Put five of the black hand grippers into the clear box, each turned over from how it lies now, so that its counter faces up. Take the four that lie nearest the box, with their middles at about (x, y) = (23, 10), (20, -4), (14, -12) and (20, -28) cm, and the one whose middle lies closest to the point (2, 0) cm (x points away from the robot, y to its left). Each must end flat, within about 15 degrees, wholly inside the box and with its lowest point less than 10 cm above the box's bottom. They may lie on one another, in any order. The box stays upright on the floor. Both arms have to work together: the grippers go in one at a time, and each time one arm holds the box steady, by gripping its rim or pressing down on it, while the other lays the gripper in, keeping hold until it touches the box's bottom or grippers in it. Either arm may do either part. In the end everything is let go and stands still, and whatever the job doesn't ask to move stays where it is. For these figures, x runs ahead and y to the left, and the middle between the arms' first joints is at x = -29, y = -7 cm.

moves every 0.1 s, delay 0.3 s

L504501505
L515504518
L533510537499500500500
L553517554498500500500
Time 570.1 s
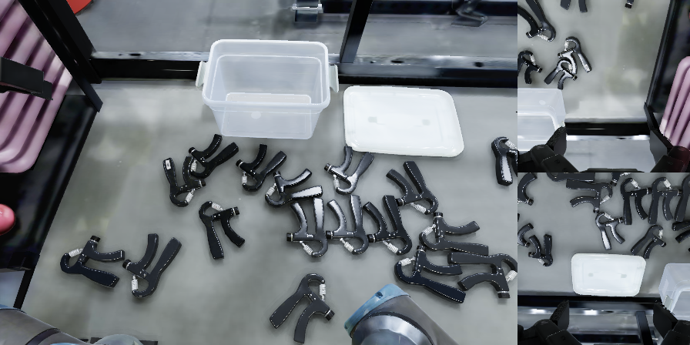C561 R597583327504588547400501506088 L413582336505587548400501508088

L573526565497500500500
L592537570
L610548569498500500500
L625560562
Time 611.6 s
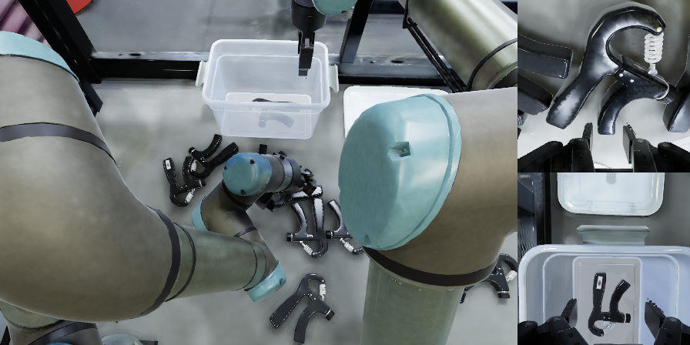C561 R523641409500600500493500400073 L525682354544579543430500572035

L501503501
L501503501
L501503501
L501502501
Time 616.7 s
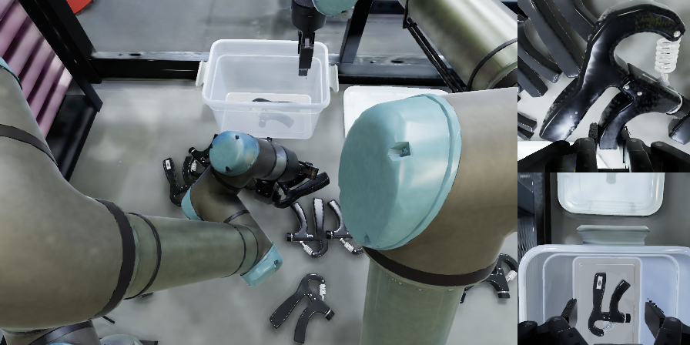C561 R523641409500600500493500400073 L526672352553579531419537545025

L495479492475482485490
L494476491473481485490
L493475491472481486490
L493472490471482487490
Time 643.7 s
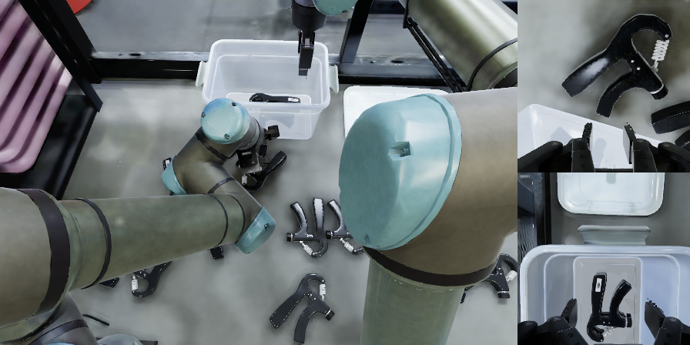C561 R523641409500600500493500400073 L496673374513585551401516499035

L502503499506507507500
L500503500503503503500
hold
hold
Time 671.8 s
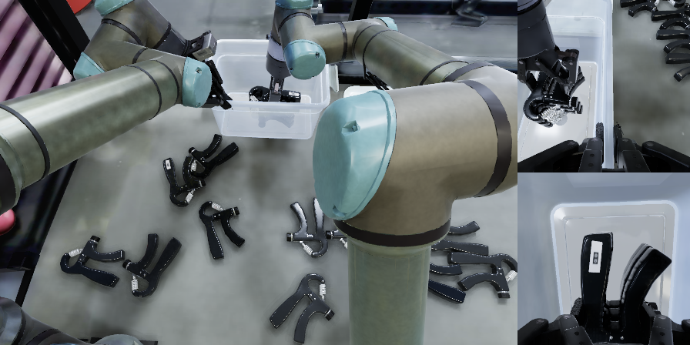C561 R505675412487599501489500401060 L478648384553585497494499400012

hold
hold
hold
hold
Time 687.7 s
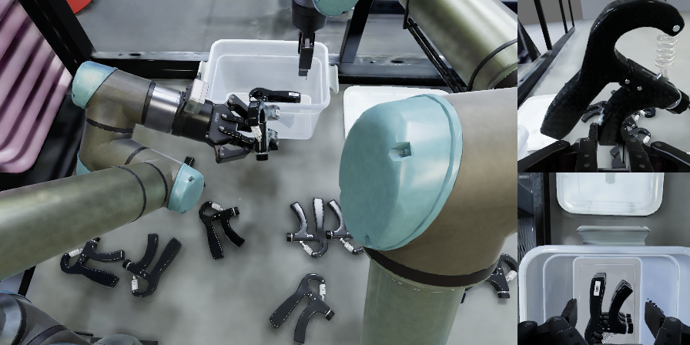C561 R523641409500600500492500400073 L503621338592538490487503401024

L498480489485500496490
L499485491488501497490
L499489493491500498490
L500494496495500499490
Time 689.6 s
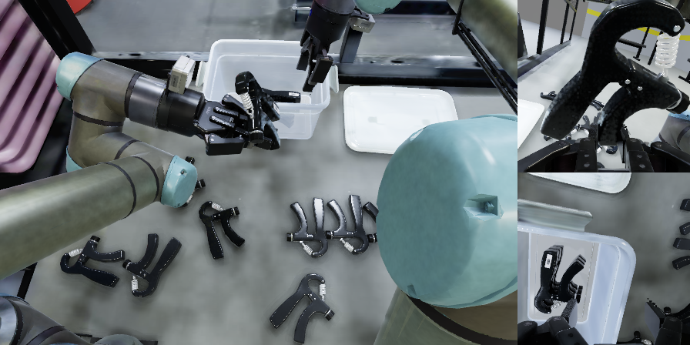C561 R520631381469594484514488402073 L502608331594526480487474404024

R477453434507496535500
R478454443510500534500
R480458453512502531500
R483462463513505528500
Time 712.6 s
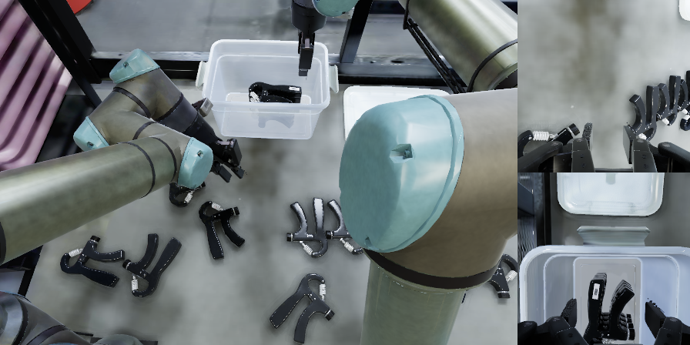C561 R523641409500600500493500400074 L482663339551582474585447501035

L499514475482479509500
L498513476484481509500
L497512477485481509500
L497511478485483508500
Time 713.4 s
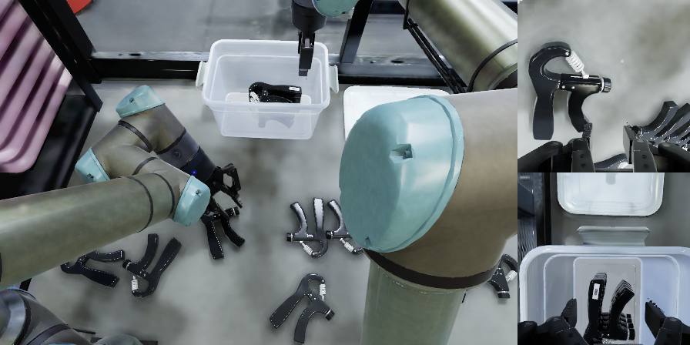C561 R523641409500600500493500400074 L481671322550580465578477559035

L498506486491490506500
L498505488493491505500
L498504490494493504500
L498504493496495503500
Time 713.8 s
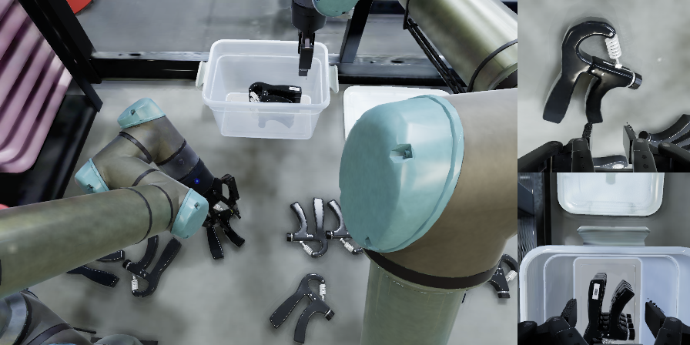C561 R523641409500600500493500400074 L480674316549579463569492572035

L499503496497497502500
L499502497
L500502498
L500501498
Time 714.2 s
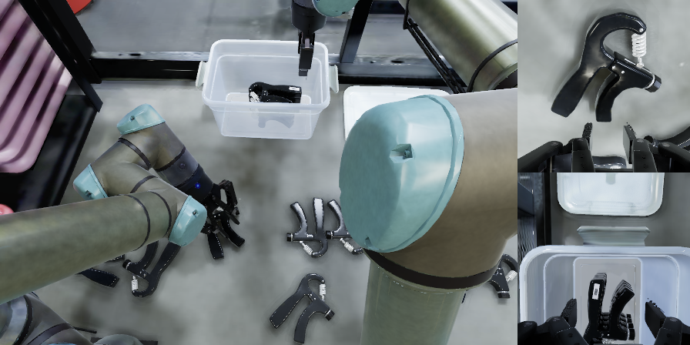C561 R523641409500600500493500400074 L480675314548579462563499578035

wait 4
L501505499
L502509498
L502511497
L502510497
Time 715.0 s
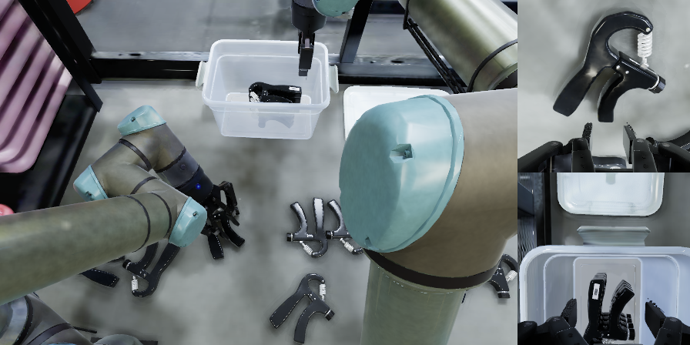C561 R523641409500600500493500400074 L480676313548579461563500578035

L502509498
L502508498
L502507498
L501506498
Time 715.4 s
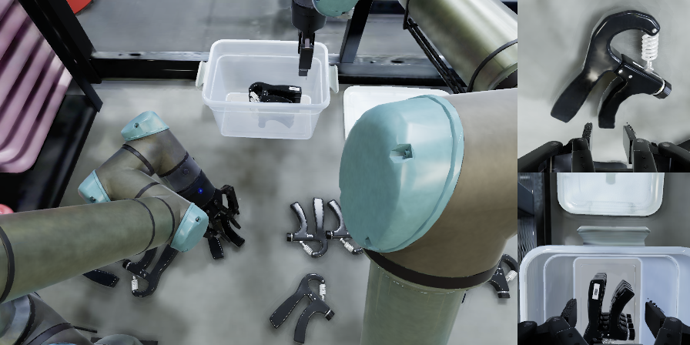C561 R523641409500600500493500400074 L480679312548579461563500578035

L501506499
L501506499
L502505499
L501504498
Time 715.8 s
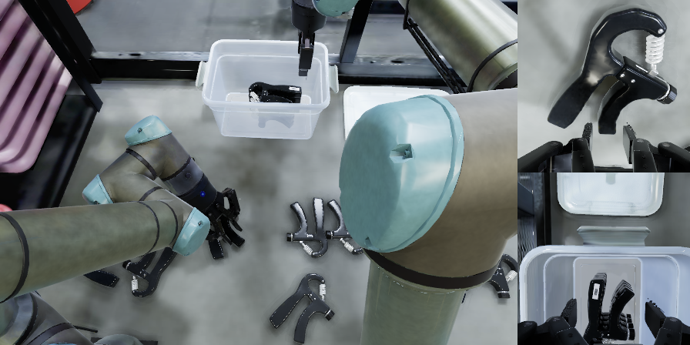C561 R523641409500600500493500400074 L481681312548579461563500578035

L501504499
L501504499
L501504499
L501503499
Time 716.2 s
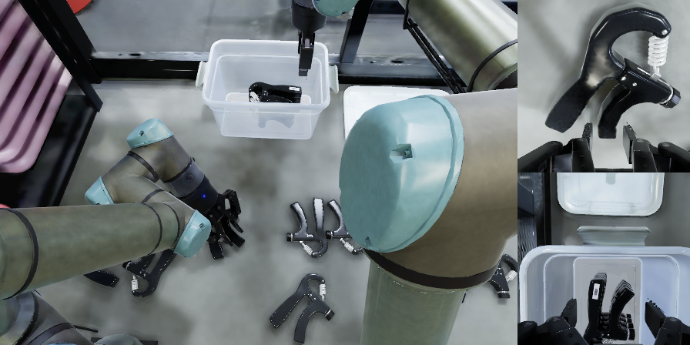C561 R523641409500600500493500400074 L481683311548579461563500578035

L501503499
L501502499
L501502499
L501503499
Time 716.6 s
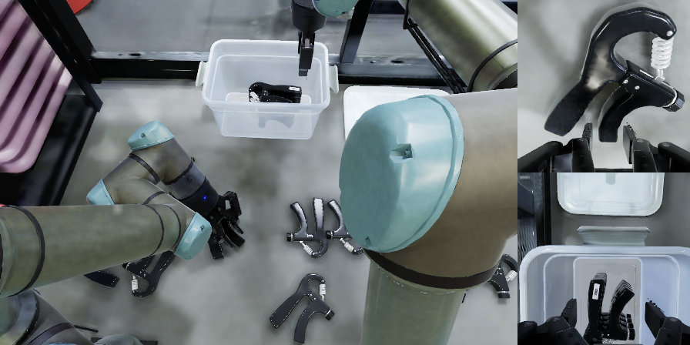C561 R523641409500600500493500400074 L481684311548579461563500578035

L501503499
L501503499
L500503499
L501503500
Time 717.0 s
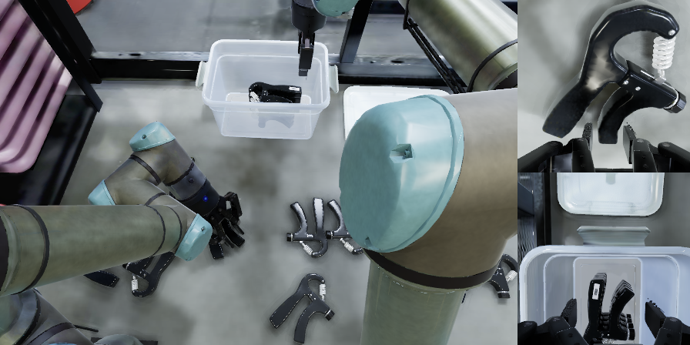C561 R523641409500600500493500400074 L482685311548579461563500578035

L500502500
hold
hold
hold
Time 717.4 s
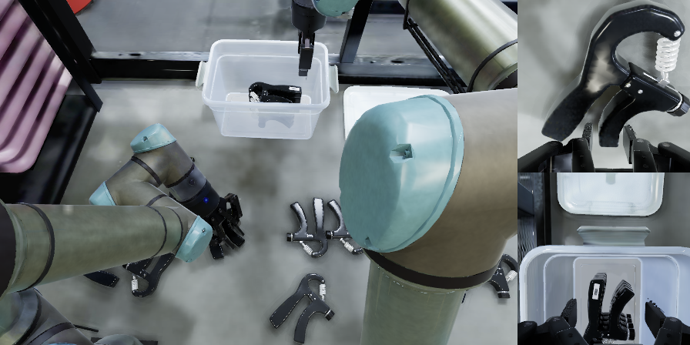C561 R523641409500600500493500400074 L482686311548579461563500578035

hold
L501500500500501499465
L501500500500501499465
L500500500500500500465
L499500500500500500476
L499500500500500500476
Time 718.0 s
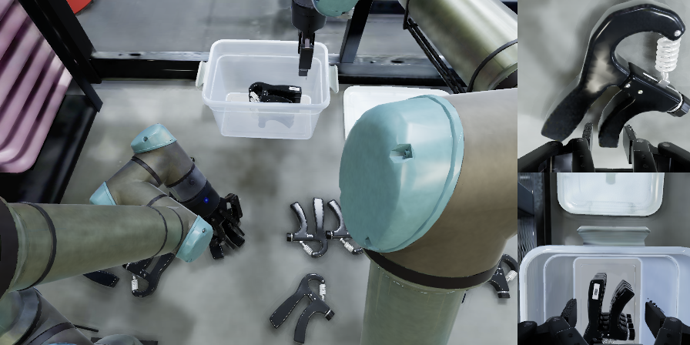C561 R523641409500600500493500400074 L482686311548579461564500577025

L500500500500501500476
hold
hold
hold
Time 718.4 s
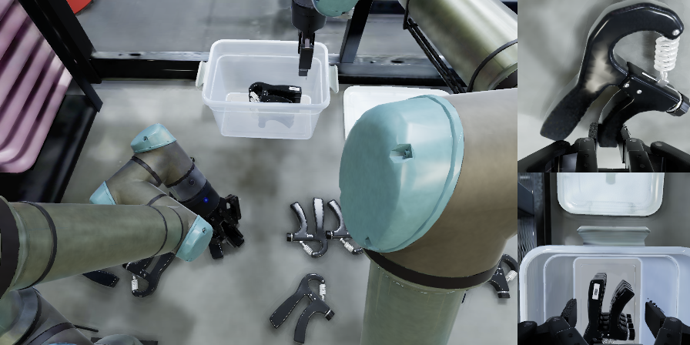C561 R523641409500600500493500400074 L482686311548579461563500577025

hold
L500494500
L500488499
L500483499
L500483500
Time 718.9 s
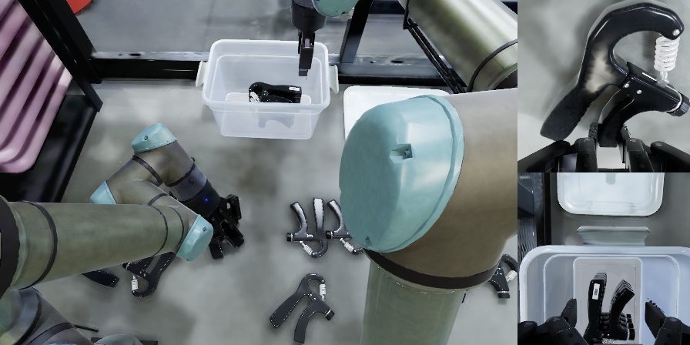C561 R523641409500600500493500400074 L482686311547579460563501577025

L500483500
L500483500
L500487500
L501493500
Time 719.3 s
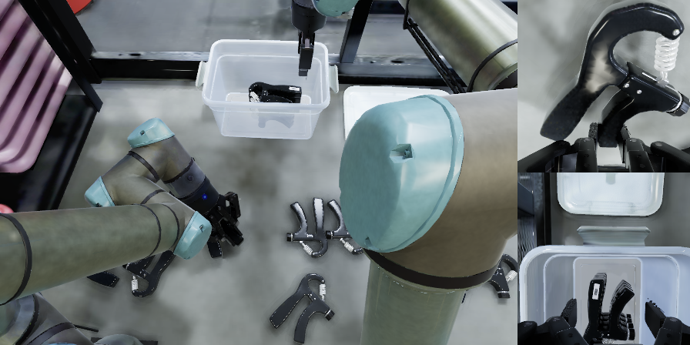C561 R523641409500600500493500400074 L482680310547579460564501577025

hold
hold
hold
hold
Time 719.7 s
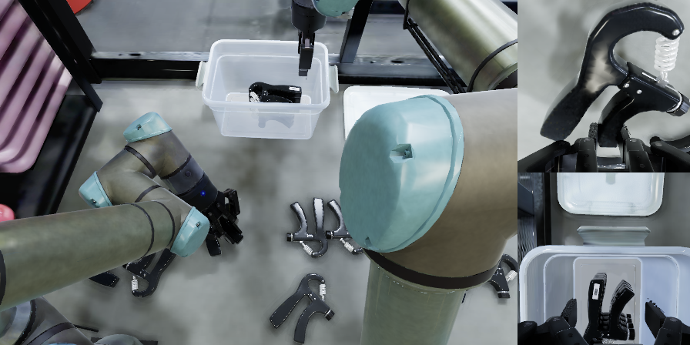C561 R523641409500600500493500400074 L482677310547579461564500577025

L500499501501500499490
L502497502502501497490
L504495504504504495490
L507491506506507492490
L510488509509509490490
L512484512511510487490
L514481513513512486490
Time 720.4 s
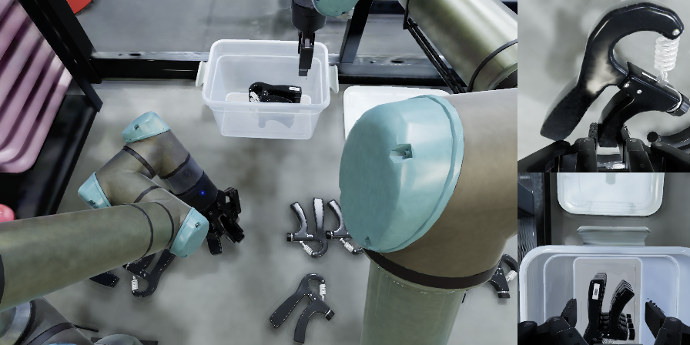C561 R523641409500600500493500400074 L483675311550578462567494574025

L515478514515514484490
L516475515518516482490
L516473516520517481490
L516470517522517480490
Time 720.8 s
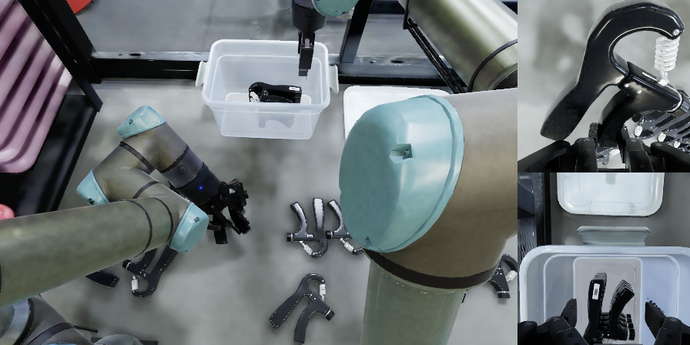C561 R523641409500600500493500400074 L488669315558574465574471561025

L516468516524518480490
L515466516526518479490
L515464515527519479490
L513462515528518479490
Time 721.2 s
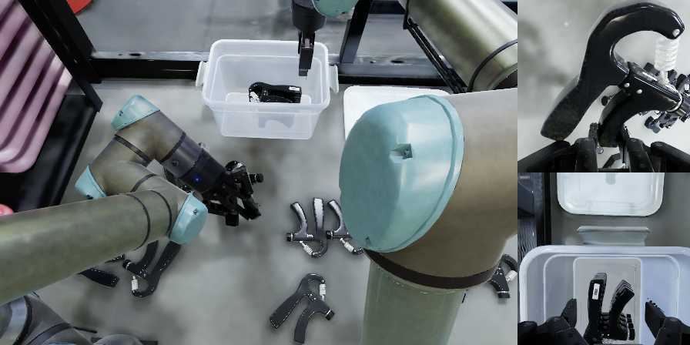C561 R523641409500600500493500400074 L494659321568567471573440533025

L512461514530518480490
L510461513531517480490
L510461511532517481490
L508461510532517481490
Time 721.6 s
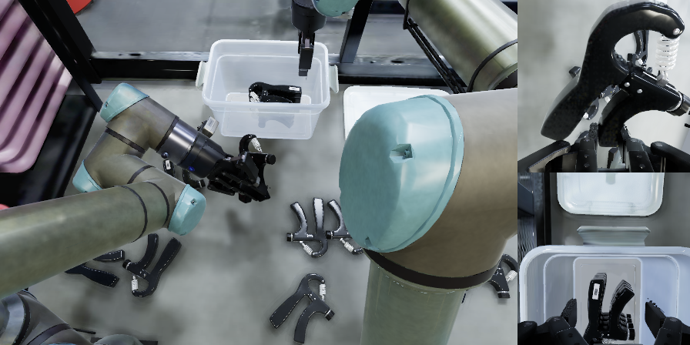C561 R523641409500600500493500400074 L499646326578557475557418493025

L506461508532516482490
L504462507531515483490
L503464505530513484490
L502466504530512485490
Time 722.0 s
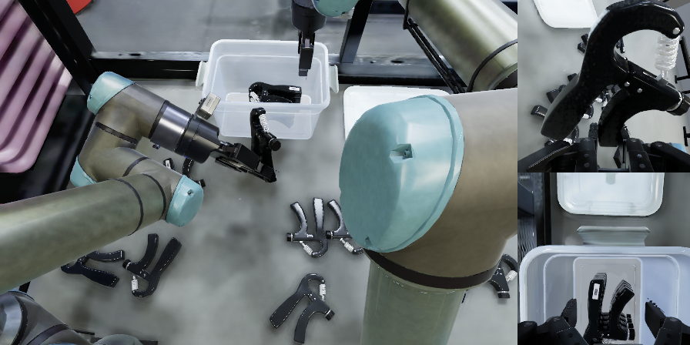C561 R523641409500600500493500400074 L502632330586546478531419450025

L501468503528511486490
L501471502526510487490
L500474502524509488490
L500477501521507490490
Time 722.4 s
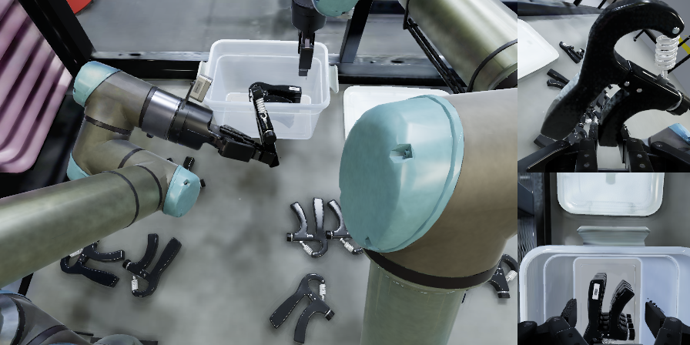C561 R523641409500600500493500400074 L503620331591537480506440420025

L499481501518506492490
L499485500514505494490
L499488500511504495490
L499493500506502497490
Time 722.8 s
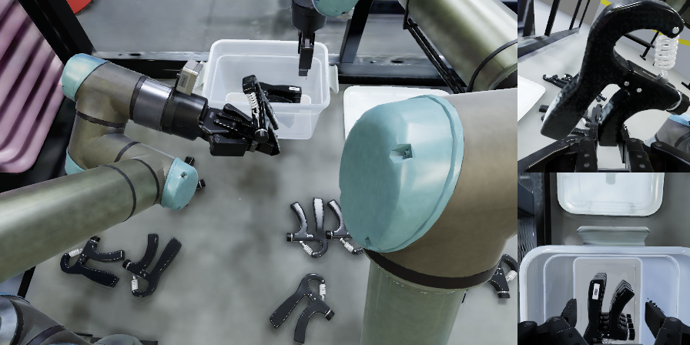C561 R523641409500600500493500400074 L503611331593530480492464407025

L500496500503501498490
hold
hold
hold
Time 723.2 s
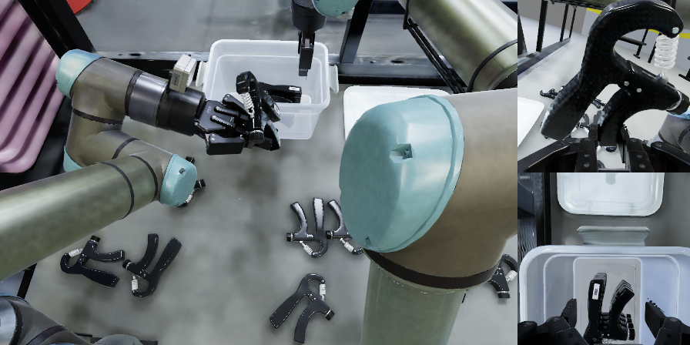C561 R523641409500600500493500400074 L502608331594528479487474404025

hold
R500499497499499501500
R499495487497497504500
R499490471495493509500
R499483455493490515500
R496477442492488520500
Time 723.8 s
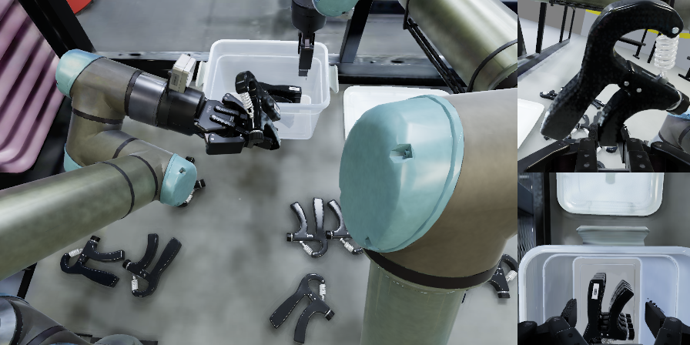C561 R523641407499600498494498400074 L502608331594527479486474404024

R492471433492488525500
R488465425494488529500
R484460422497488532500
R480455423500490534500
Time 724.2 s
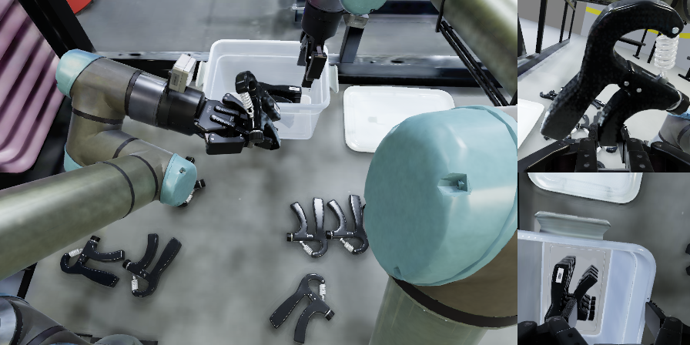C561 R521634388477596487509489401074 L502608331594527479486474404024

R478452427504493535500
R477452434507497535500
R478453443510500534500
R479456453512502531500
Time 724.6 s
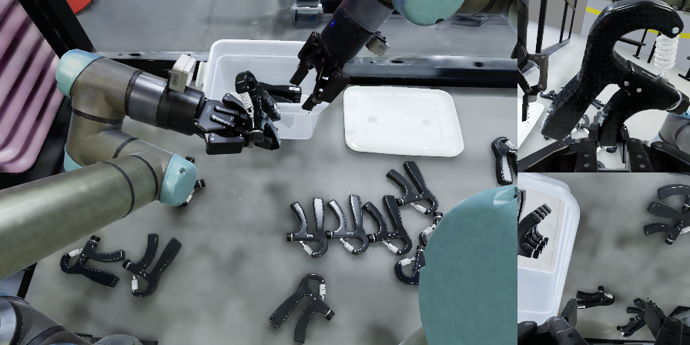C561 R514619360442579480526495404074 L502608331594527479486474404024

R483461463513505528500
R487467472513507523500
R492474480512508518500
R495481487510506513500
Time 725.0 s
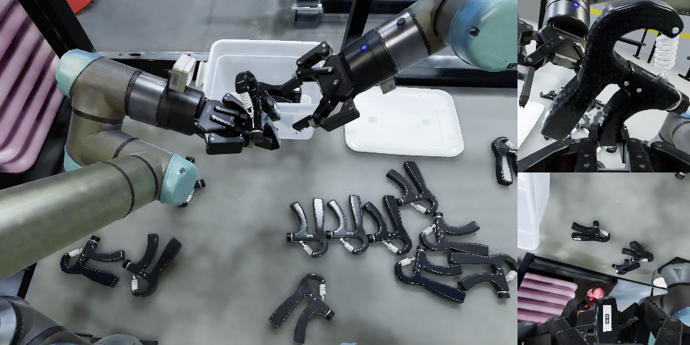C561 R506603342415552490522518404074 L502608331594527479486474404024

R497489493506504508500
R499495497503502504500
hold
hold
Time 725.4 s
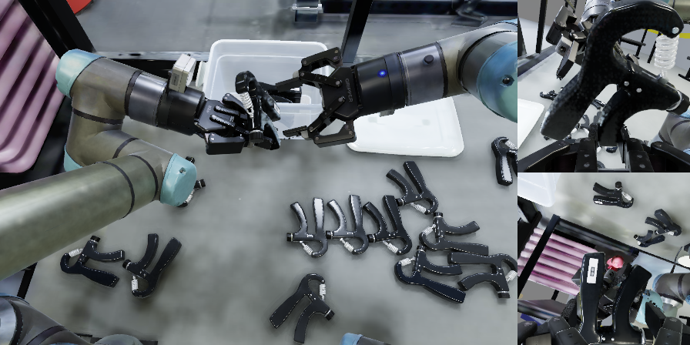C561 R504596336406535503510533406074 L502608331594527479486474404024

hold
hold
R498499500 L501499500
R497498501 L503498500
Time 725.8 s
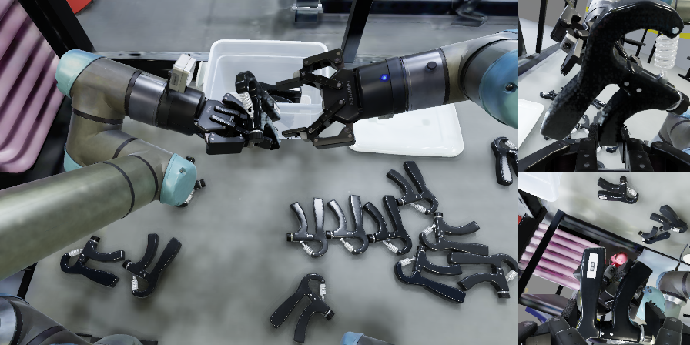C561 R504595336406534504508534406074 L502608331594527479486474404024

R496497501500500499500 L504498500
R496496500 L504498499
R496496500 L504498499
R497497500 L503499499
R498498501 L503498500
R498498501 L502499500
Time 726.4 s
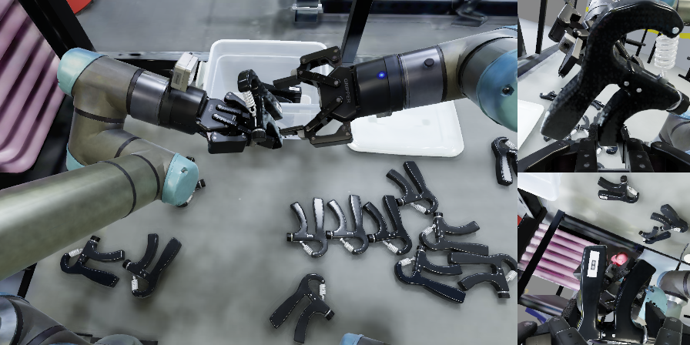C561 R502594336406535504509534406074 L504607331594527479486474404024

R498497501 L503499500
R497497500 L502499500
R498498500500499499500 L503499500
R497498500 L502499499
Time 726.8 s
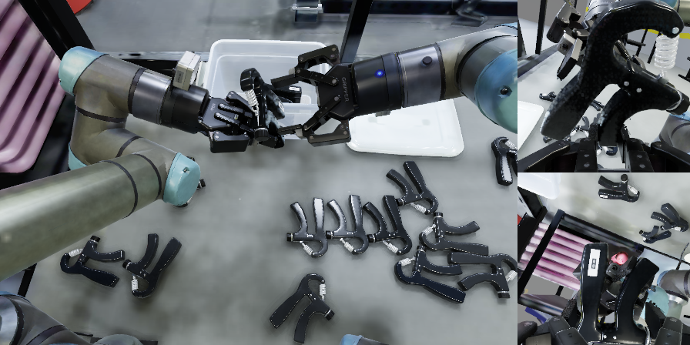C561 R502594336406535504509534406074 L504607331594527479486474404024

R498498501 L502499499
R498498500 L502499499
R498498501 L502498500
R498498500 L503498500
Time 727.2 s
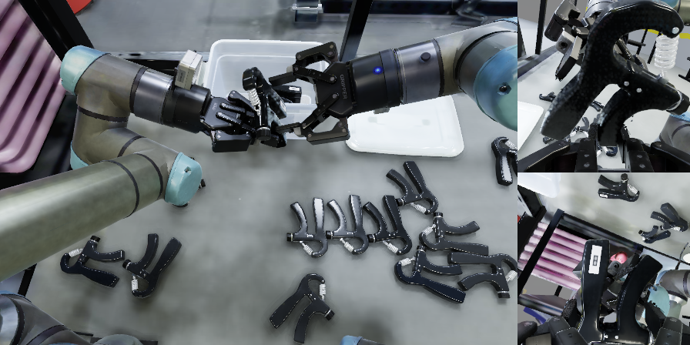C561 R501593336407536503510533406074 L505606331594527479486474404024

R497498501 L502498500
R498498501 L503499499
R498498501 L502499499
R499498500 L502499499
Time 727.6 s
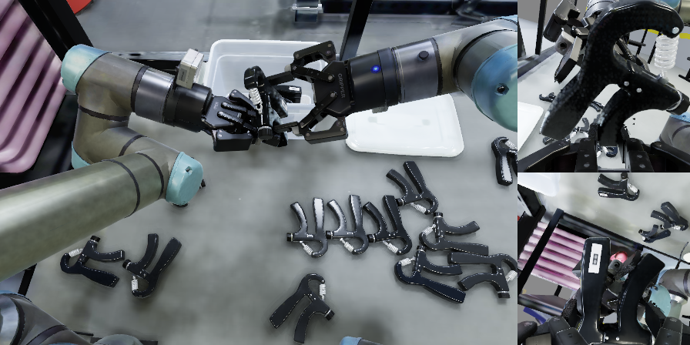C561 R500593336407536503510533406074 L506606331594527479486474404024

hold
hold
hold
R499499500501500499460
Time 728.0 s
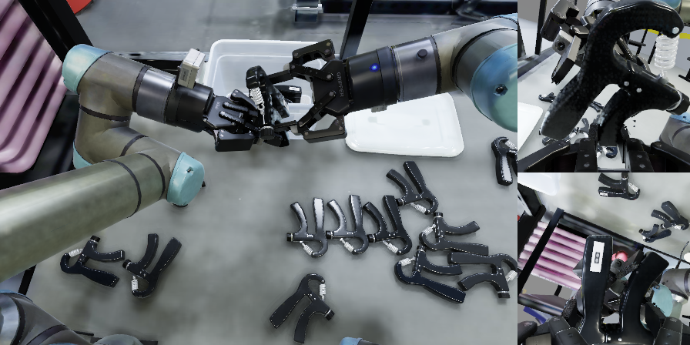C561 R500592336407536503510533406074 L506606331594527479486474404024

R498499500502500499460
R499500500502500499460
R499501500501500500460
R500500500500500501460
R500500500500500501460
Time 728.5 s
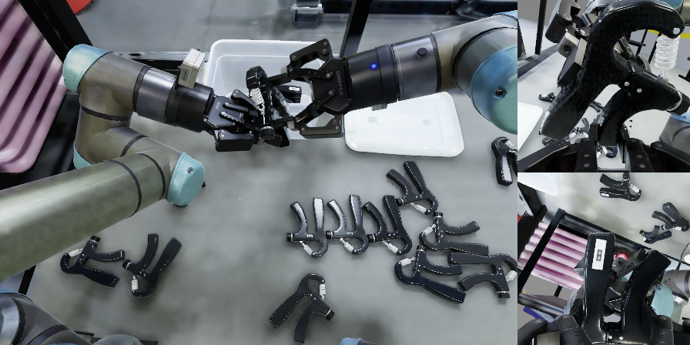C561 R500592337407537504510535407062 L506606331594527479487474404024

hold
hold
L500499500500500500514
L499499500500500500511
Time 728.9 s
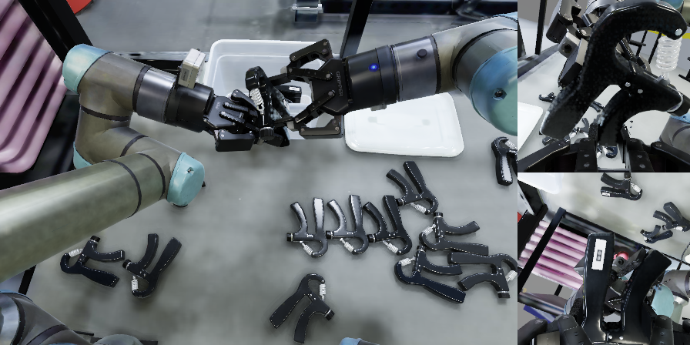C561 R499592336407536504510535407062 L506606331594527479486474404025

R505497500 L494496500500500500511
R510494500 L489493500500500500506
R515491500 L486491501
R515491500 L486491501
